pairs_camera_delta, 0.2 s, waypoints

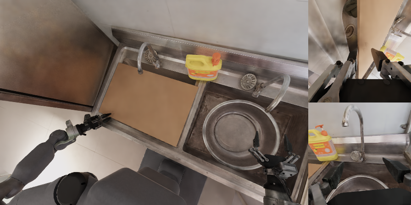R 435 117 572, 19 -91 38, 95 8 -29, 88. L -274 84 948, 84 -39 38, 0 -70 -71, 31. Camera 863, -28 -15 -95

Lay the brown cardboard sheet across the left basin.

L: position x=-5 y=+15 z=-4 rotation rx=-1.2 ry=-0.4 rz=+0.7 grip=-2
